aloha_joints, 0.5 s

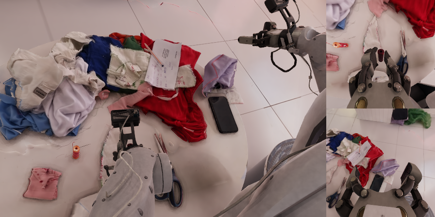R joints -90 -80 93 -126 -77 -4 64, 453 -242 298, 79 13 -60, 16 -99 -1, 121. L joints 87 -30 -40 -115 31 25 -19, 287 214 110, 50 -28 -82, -29 -95 15, 16. Camera 62 462 822, 36 -46 -81, -44 -85 28
[1.515, -0.518, -0.699, -2.006, 0.540, 0.440, -0.339, 0.14, -1.567, -1.400, 1.625, -2.195, -1.335, -0.074, 1.117, 1.00]

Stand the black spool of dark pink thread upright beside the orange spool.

[1.669, -0.396, -0.740, -1.842, 0.545, 0.193, 0.105, 0.01, -1.567, -1.400, 1.625, -2.195, -1.335, -0.074, 1.117, 1.00]
